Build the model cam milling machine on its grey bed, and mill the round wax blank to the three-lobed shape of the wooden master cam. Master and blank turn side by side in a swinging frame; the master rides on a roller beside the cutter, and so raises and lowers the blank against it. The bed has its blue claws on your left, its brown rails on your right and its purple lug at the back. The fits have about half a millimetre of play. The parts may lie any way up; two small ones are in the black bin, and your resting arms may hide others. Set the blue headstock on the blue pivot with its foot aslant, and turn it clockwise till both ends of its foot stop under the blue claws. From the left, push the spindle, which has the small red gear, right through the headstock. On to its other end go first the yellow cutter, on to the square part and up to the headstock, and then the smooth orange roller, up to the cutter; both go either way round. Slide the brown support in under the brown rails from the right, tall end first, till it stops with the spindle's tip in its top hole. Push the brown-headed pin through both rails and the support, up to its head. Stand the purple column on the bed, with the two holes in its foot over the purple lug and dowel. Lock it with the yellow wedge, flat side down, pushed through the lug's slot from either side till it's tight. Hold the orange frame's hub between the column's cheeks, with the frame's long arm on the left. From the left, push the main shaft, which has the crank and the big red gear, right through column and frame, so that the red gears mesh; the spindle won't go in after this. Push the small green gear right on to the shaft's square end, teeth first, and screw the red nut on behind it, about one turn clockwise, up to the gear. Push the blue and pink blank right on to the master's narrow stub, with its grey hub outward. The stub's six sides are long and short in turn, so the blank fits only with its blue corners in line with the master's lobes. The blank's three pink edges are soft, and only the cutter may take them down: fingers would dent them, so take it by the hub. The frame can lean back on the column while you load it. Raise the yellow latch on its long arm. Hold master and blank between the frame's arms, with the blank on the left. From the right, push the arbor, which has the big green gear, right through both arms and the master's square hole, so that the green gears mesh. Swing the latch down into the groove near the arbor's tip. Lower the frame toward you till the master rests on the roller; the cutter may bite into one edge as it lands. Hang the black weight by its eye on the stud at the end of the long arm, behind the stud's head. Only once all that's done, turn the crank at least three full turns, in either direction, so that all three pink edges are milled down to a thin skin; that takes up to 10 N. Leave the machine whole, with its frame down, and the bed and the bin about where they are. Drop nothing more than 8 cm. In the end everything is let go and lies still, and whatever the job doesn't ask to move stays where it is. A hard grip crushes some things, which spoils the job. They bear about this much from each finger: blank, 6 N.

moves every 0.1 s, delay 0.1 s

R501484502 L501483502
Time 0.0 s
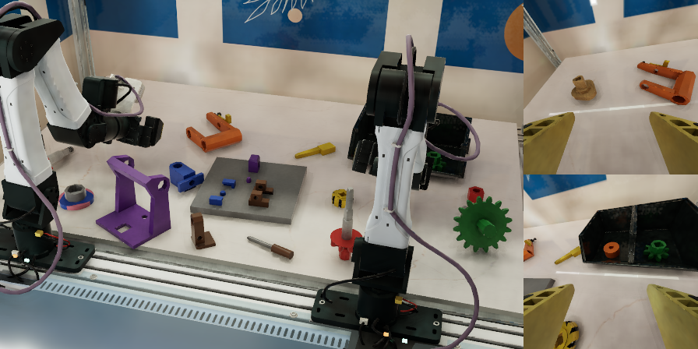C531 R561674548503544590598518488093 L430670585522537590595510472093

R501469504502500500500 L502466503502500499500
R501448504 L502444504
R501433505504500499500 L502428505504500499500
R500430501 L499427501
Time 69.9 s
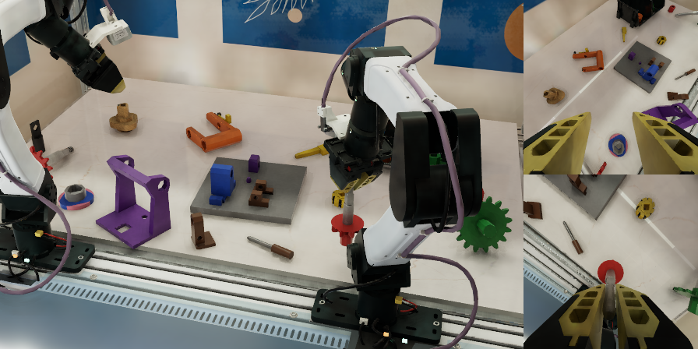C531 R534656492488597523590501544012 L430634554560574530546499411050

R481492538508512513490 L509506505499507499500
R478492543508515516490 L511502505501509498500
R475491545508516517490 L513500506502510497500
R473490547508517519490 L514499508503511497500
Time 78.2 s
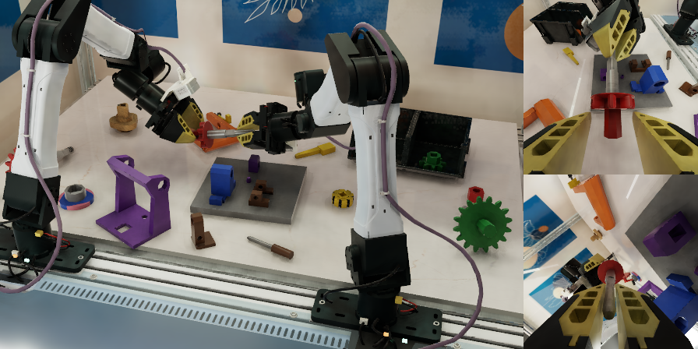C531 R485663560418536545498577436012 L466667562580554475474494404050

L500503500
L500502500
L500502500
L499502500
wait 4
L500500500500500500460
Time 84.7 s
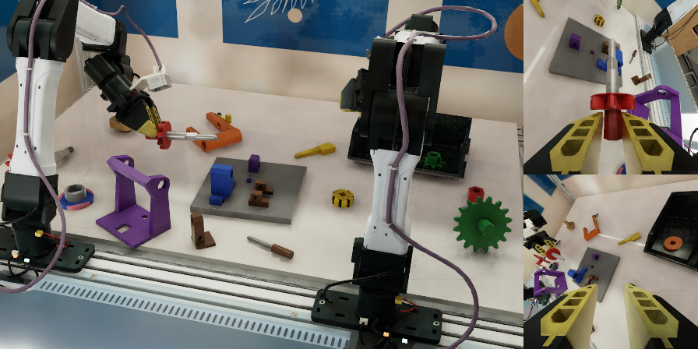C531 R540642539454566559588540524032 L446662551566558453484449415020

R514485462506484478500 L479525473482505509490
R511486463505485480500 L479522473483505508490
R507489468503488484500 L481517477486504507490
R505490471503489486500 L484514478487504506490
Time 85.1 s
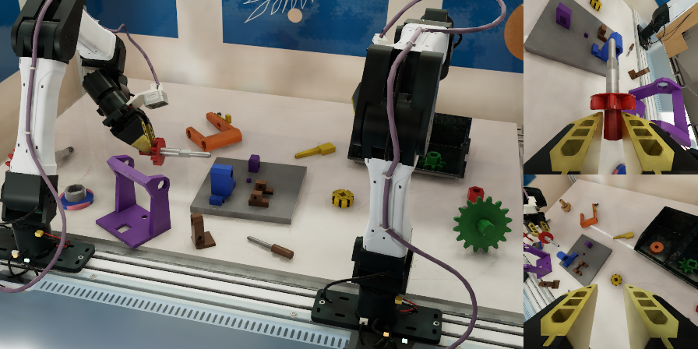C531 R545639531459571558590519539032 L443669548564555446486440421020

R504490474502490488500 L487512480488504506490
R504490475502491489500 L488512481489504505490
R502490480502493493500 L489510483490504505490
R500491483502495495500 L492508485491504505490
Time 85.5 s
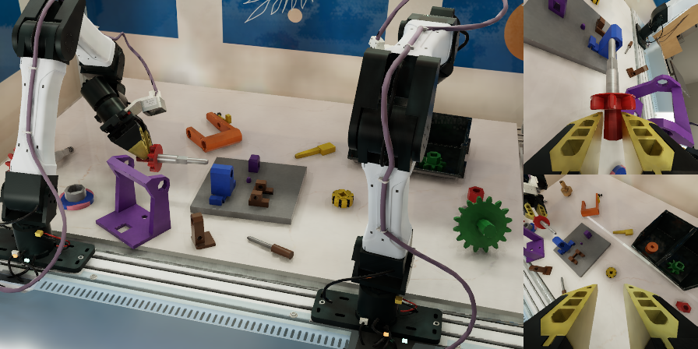C531 R546638527462574556587508549032 L442671545563553444486436424020

R500492485502496496500 L495507486492504505490
R500491486502496497500 L498507486492504504490
R500490487502496497500 L500507486492503504490
R500490487502496497500 L502506486492503504490
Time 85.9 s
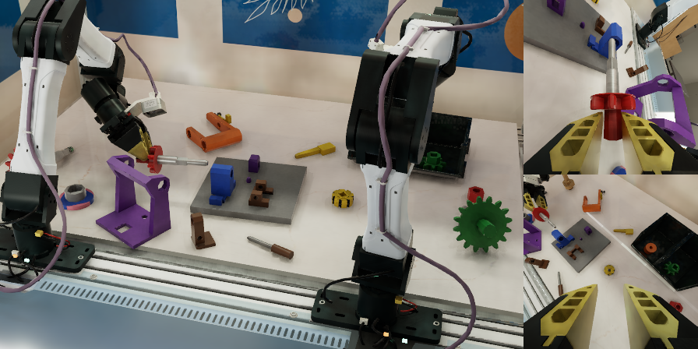C531 R547638525463574556585503553032 L442671545563553444486436424020

R498490488501497498500 L501506486492502504490
R498491489 L498505487491501504490
R497492489 L497504488491501504490
R497492490 L496503488491501504490
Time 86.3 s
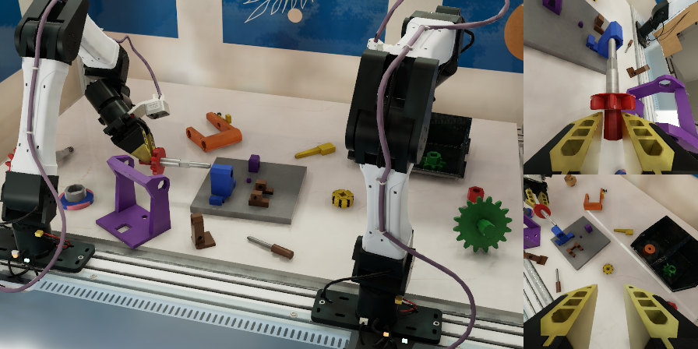C531 R548637525463575555583499556032 L443672545562554443485437424020

R497493490 L496503488491501504490
R498493491 L496503488491501504490
R498495494 L496503488492501504490
R498497497 L497501490493501503490
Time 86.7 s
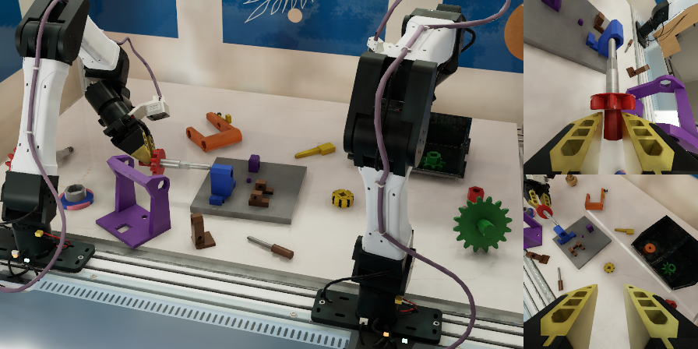C531 R548635522463575555583499556032 L443673544562553442486434426020

L497499492495501503490
L497498494496501502490
L497498496498501502490
L498499497
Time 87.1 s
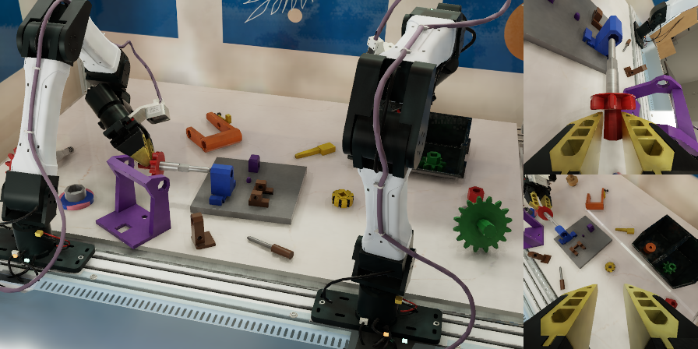C531 R547635522463575555583500556032 L443673543561551440487431428020

L498500498
hold
hold
hold
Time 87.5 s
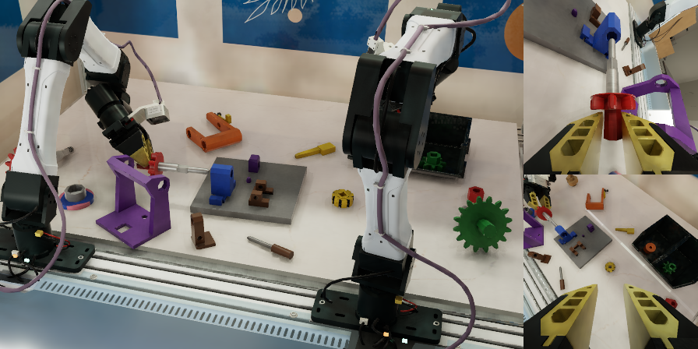C531 R547635522463575555583500556032 L442673542560551439487430429020

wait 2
L503500500
L506500500
L506500500
L505500502
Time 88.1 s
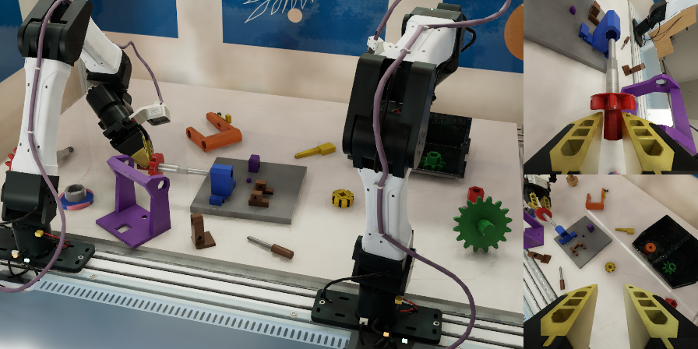C531 R547635522463575555583500556032 L443673541559552437487430430020

L504500503
L504500503
L504500504502499498490
L503500504502499497490
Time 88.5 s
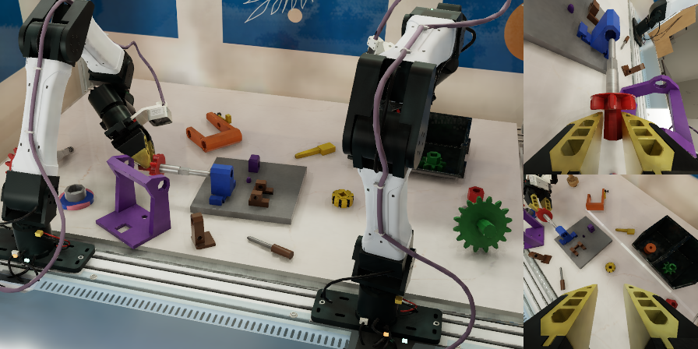C531 R547635522463575555583500556032 L443673541558552437488429430020

L503500504502499497490
L503500504502499497490
L503500504502499498490
L503500504502499498490
L503500504502499498490
L503500504
L502501504
L501501503
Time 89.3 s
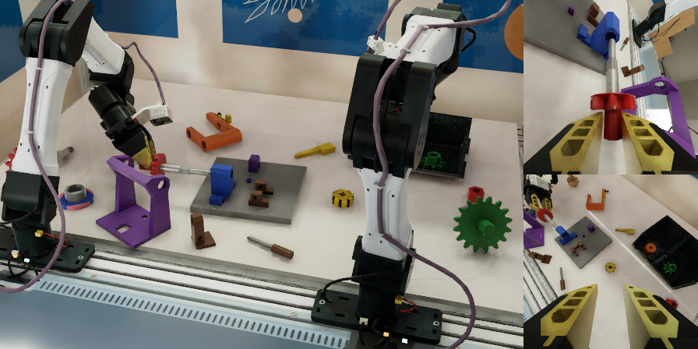C531 R547635522463575555583500556032 L444673541559551438487429430020

L501501503
L501501502
hold
hold
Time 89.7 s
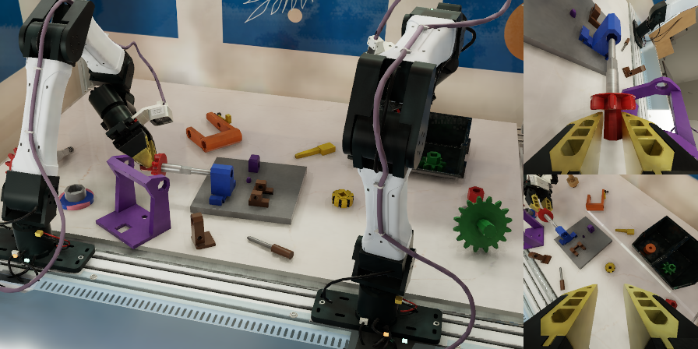C531 R547635522463575555583500556032 L444673541560551438487430429020

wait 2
L502499500
L505499499
L508499499
L510499499
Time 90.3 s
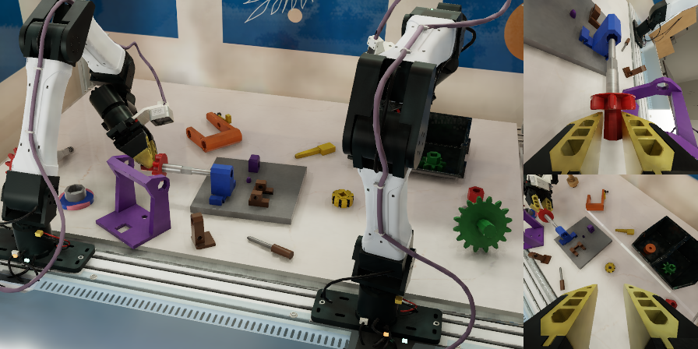C531 R547635522463574555583500556032 L445673541559551438486431429020

L510498499
L510498499499498500490
L510498500
L510497500
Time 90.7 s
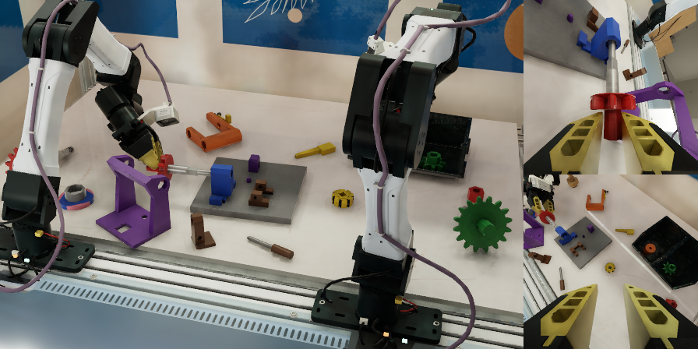C531 R547635522463574555583500556032 L448673540560551438485431429020

L507498500
L507498500
L508498500
L508498500
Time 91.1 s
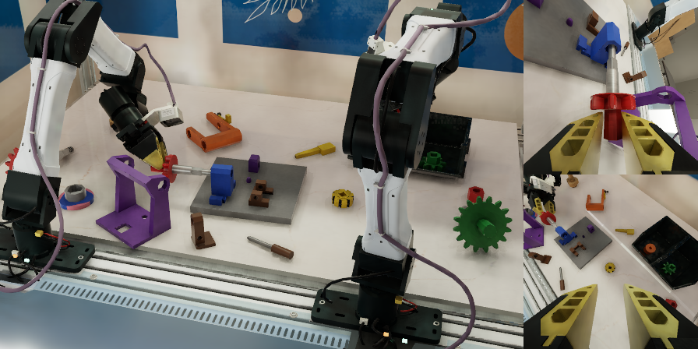C531 R547635522463574555583500556032 L450673540560551438485431429020

L509498500
L510497500
L509497500
L510497500
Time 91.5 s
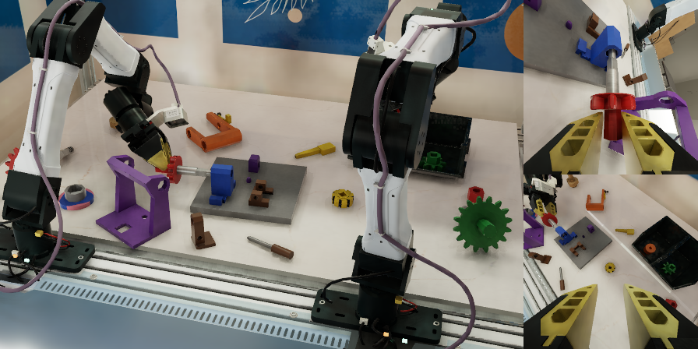C531 R547635522463574555583500556032 L452673539560550438485430430020

L510497500
L509497500
L509497500
L509496500
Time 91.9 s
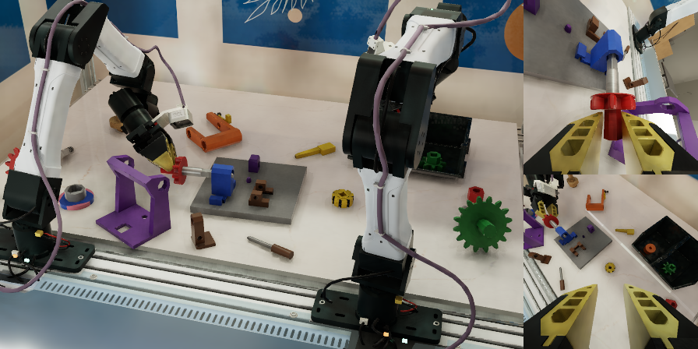C531 R547635522463574555583500556032 L455673539560550438486430430020

L511497499
L513497499
L514497498
L500500500500500500490
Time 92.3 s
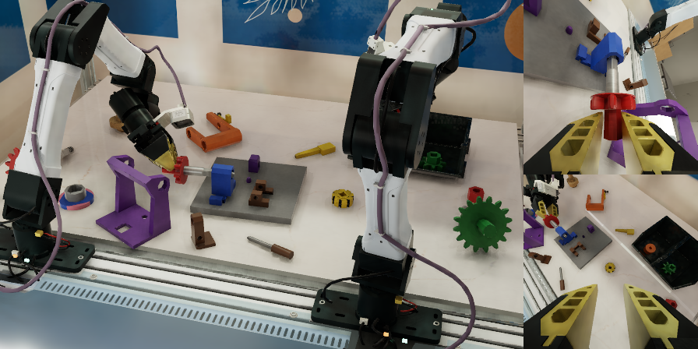C531 R547635522463574555583500556032 L455673539561550438487429431020

hold
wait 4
L500500500
hold
hold
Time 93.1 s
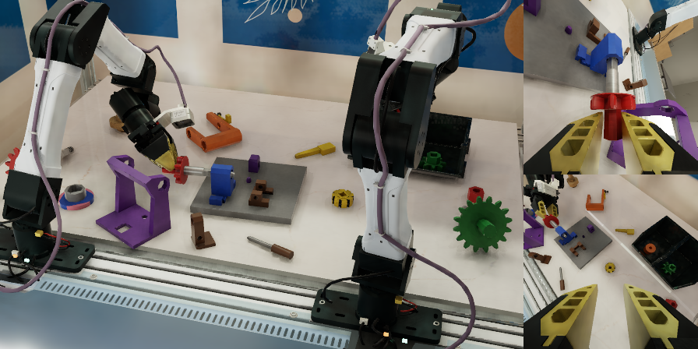C531 R547635522463575555583500556032 L455673539560550438487429431020

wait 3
L498500501501499501490
L496499501503499501490
L494499501503499501490
L491498501
L493498499
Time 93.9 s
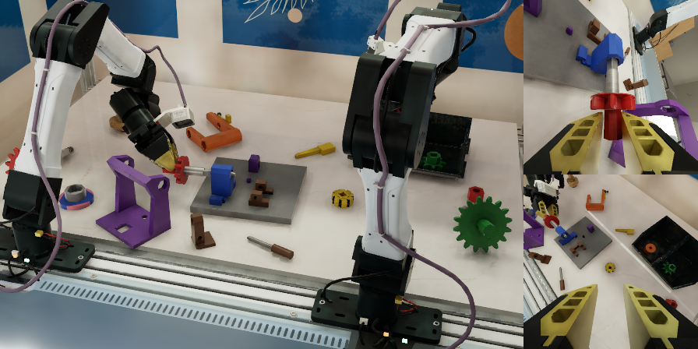C531 R547635522463575555583500556032 L455673539561550438487430430020

L494498499
L495498499
L496498499
L496498499
L496498499
L497498499
L497498498
L497498498
L497498499
L498499500
hold
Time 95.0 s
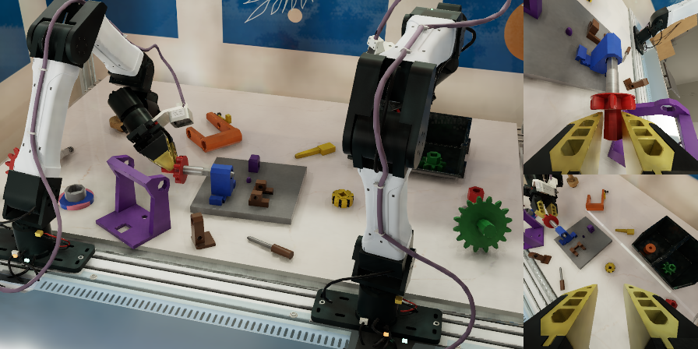C531 R547635522463575555583500556032 L455673539561551439487431429020

hold
hold
L501499500500499500490
L504498500500498499490
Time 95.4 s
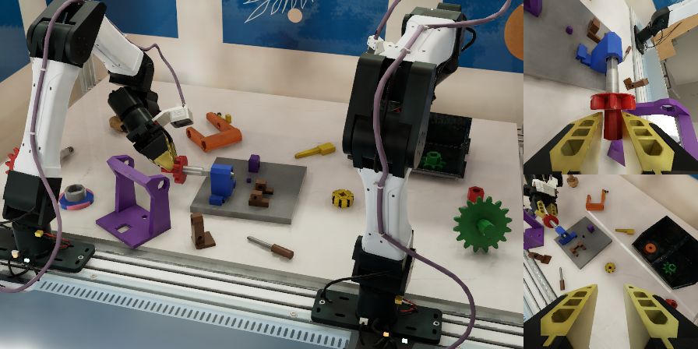C531 R547635522463575555583500556032 L455673539560552439488431429020

L504498500
L505498500
L507499500
L508499499
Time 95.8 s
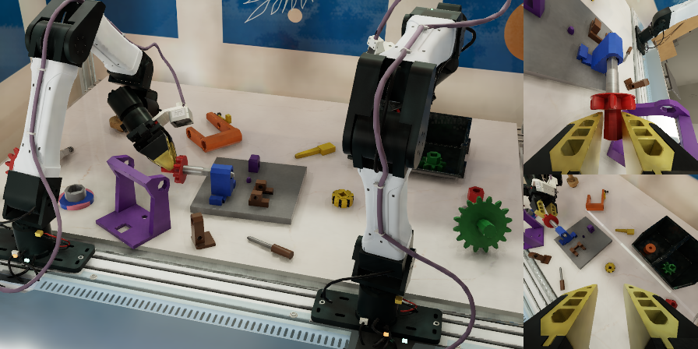C531 R547635522463575555583500556032 L455673539561552440489431428020

L510499499
L513499498
L513499499
L512499499500500497490
